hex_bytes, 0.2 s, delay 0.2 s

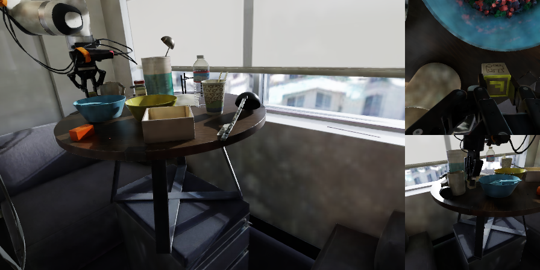R -451 154 903, -8 99 13, -76 2 -65, 29. Camera 227, -2 36 93, 100 5 0

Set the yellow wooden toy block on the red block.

802801804800800800FFD
